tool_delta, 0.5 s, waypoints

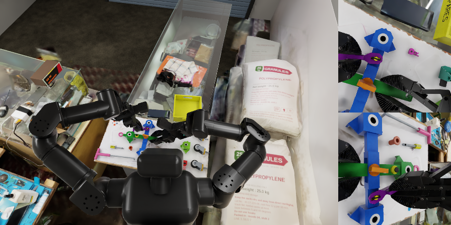R -66 1056 506, -70 70 11, 16 0 99, 24. L -142 1027 560, 33 94 7, 20 0 -98, 8. Camera 1091, 2 84 55, 100 -3 0

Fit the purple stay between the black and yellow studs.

R498500501500500500476 L502513500510500472492
